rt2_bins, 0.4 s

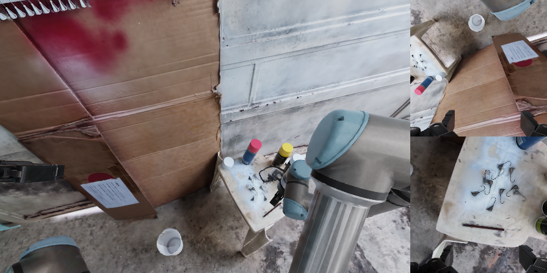R 466 -267 687, 2 1 -100, 77 -64 1, 88. L 261 363 1301, 46 1 -89, -1 100 0, 88. Camera 121 -12 1663, 56 11 -82, 11 -99 -6

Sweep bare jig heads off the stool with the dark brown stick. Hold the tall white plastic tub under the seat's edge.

0 120 133 118 127 130 118 0 128 128 128 128 128 128 0
